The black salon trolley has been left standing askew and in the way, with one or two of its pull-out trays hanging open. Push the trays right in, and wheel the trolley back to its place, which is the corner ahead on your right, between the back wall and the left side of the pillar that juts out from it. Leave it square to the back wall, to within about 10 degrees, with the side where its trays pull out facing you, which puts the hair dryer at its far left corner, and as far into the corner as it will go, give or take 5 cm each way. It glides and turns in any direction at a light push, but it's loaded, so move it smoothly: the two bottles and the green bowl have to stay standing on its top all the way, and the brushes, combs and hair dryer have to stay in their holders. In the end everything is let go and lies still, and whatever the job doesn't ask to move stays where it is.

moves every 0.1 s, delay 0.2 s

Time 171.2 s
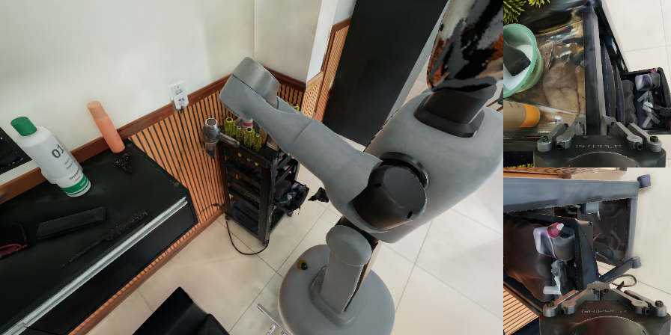C547 R585787448436574520559564451000e682662401 L538691455500588548569535437023e497562366

R489503509 L500504496
R483502513501500502500 L499504496
R478502518502499503500 L499504496
R476502521503499503500 L500504496
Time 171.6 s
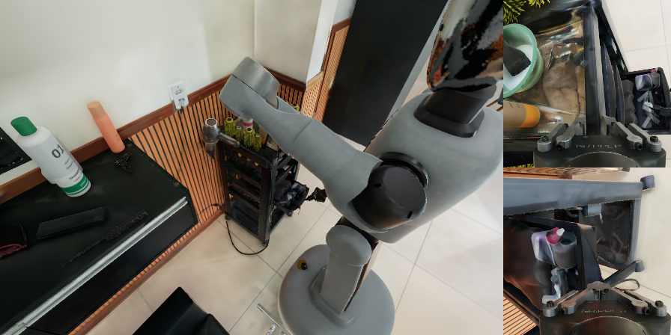C547 R580788453435573521558565451000e676665403 L538691455500588548569535437023e497562366

R475501521503500502500 L500504496
R476501521502500502500 L499504496
R475500521502500503500 L499504496
R475501522503500503500e472508506 L500504496
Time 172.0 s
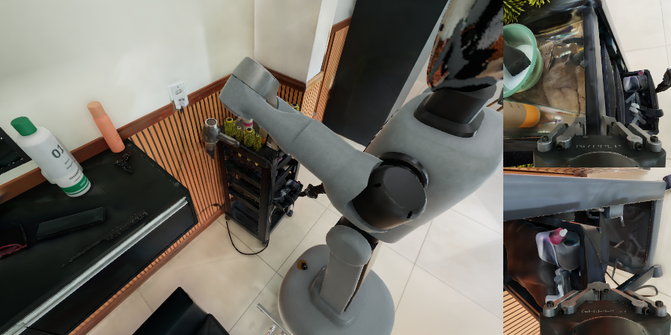C547 R570789461432570523555570454000e667668407 L538691455500588548569535437023e497562366

R475501521503500503500e471507506 L500504496
R486501513 L499504496
R489501511 L499504496
R488501512501500501500 L500504496
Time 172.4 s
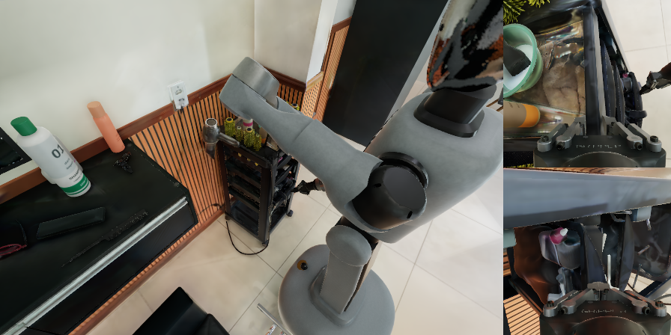C547 R560788469429566526552573457000e658671410 L538691455500588548569535437023e497562366

R485499512 L500504496
R489500509501500501500 L499504496
R491500507 L499504496
R493500506501500501500 L500504496
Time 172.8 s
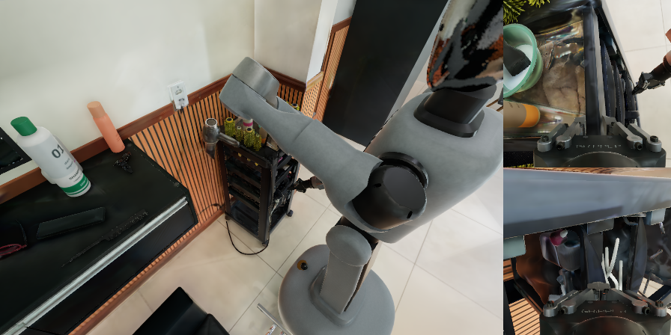C547 R555789473428564527551575457000e652671413 L538691455500588548569535437023e497562366

R494500505 L500504496
R494501504 L499504496
R495501504501500501500 L499504496
R495499503 L500504496
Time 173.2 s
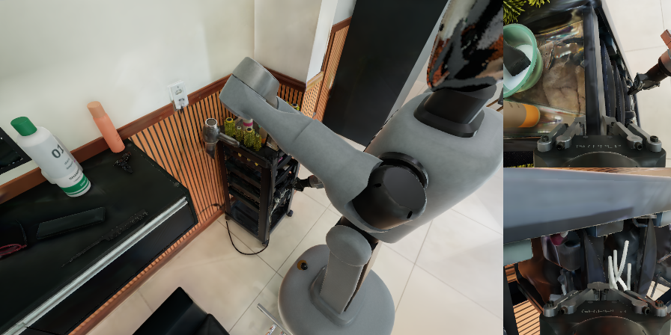C547 R554789475428564527551575458000e649671414 L538691455500588548569535437023e497562366

R494498504 L500504496
R492497505 L499504496
R492497505 L500504496
R493496504 L500504496
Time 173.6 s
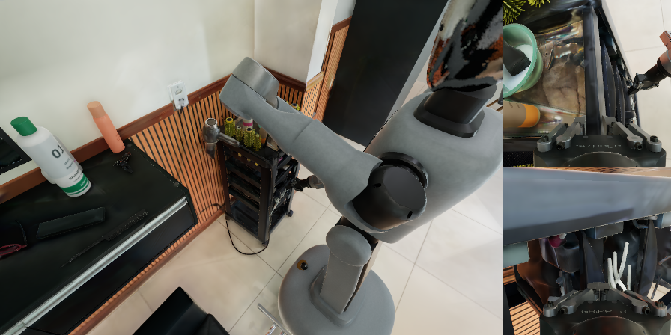C547 R553790475428564527551575458000e647671415 L538691455500588548569535437023e497562366

R494495503 L500504496
R494494503 L500504496
R494494503 L500504496
R494495503 L500504496
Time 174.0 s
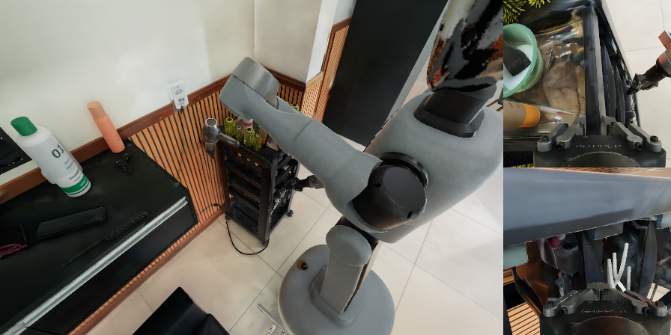C547 R553790475428564527551575458000e647672415 L538691455499588548569535437023e497562366

R494495503 L500504496
R494494503 L500504496
R495495503 L500504496
R501498498 L500503496499499500533
R507501493 L500502496499499500533
R518500486 L504500494499500500523
R530501479 L505496494499501499507
R536497478499500498540 L507483492
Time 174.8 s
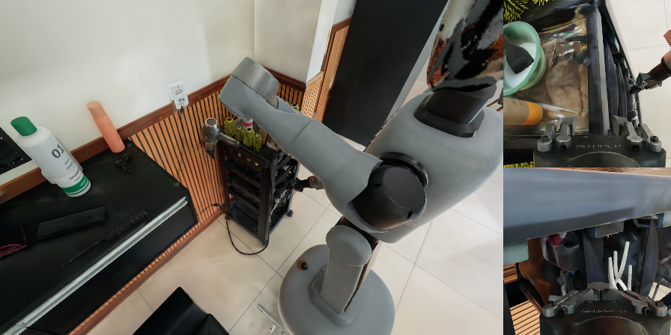C547 R554788474426561528548577459000e651671413 L537691455498588548570536438054e497561365

R535491479499499498540 L508471490
R527473483500499499540 L512461486
R525463484499500499529 L513456484
R516463487499499499516 L513461486
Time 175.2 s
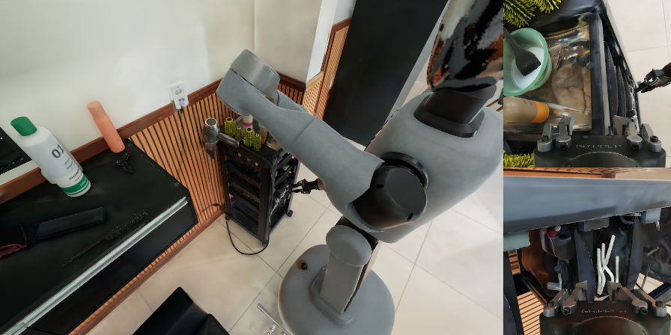C547 R565782467427562528549577459040e666668408 L538680452498588548570535438055e497554361

R511470491500499499507 L511470488e513467489
R507486494e514494490 L508486490e513477496
R508501495e504499492 L504497494
R508507495 L504505493
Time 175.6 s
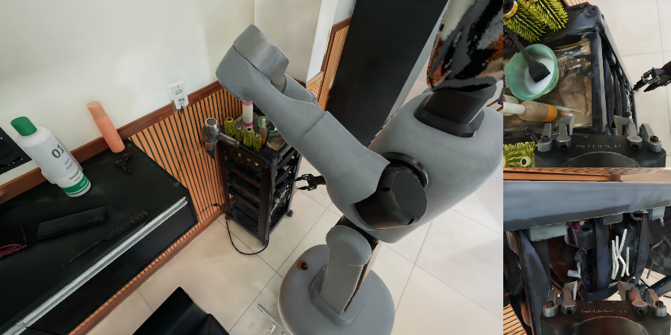C547 R567768465426561528548578460055e678664403 L541666450499587549570536438055e499544356

R507507495 L505504495
R507508494 L504503495
R507508495 L504503495
R506506496 L503502497
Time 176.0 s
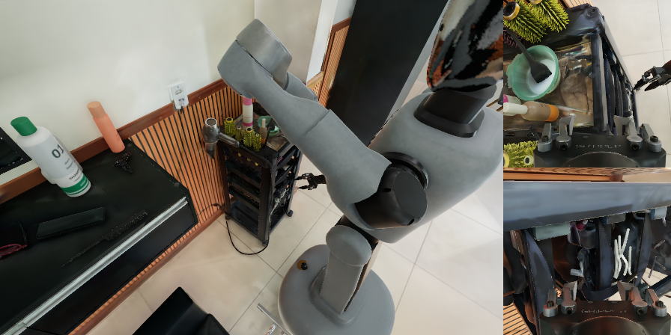C547 R568768465426561528548578460055e679664402 L541666449499588548570535438055e500543355

R504504498 L502501498
R503503499
hold
hold
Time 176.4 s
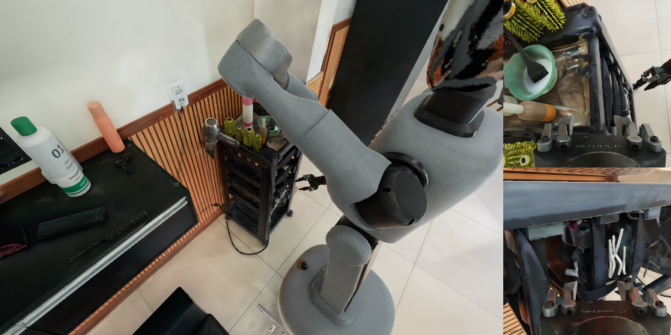C547 R569769464427562528549577459055e679664402 L542667448499588548570535437055e500543355

hold
hold
hold
hold
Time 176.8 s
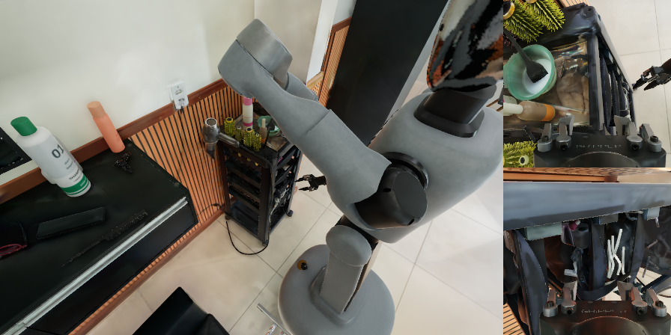C547 R569770464427562528550577459055e679664402 L542667448499588548570535437055e500543355

hold
hold
hold
hold
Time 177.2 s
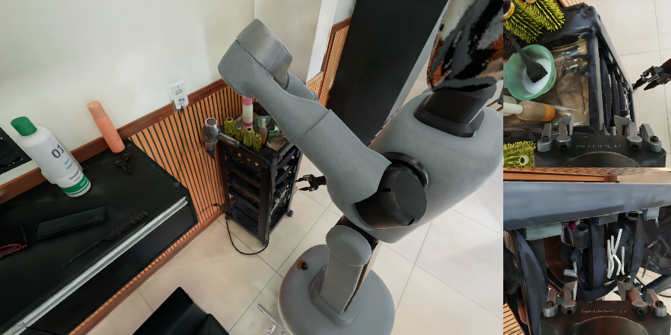C547 R569770464427562528550577459055e679664402 L542667448499588548570534437055e500543355

hold
hold
hold
hold
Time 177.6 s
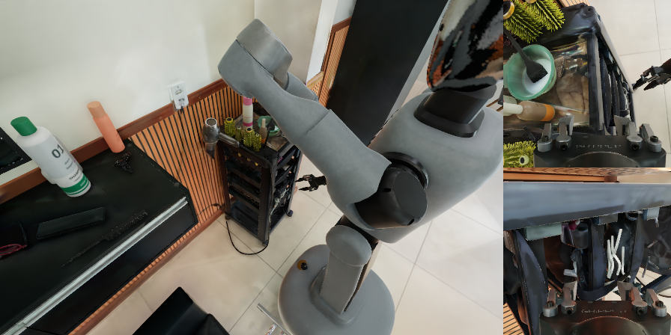C547 R569770464427562528550577459055e679664402 L542667448499588548570534437055e500543355

done
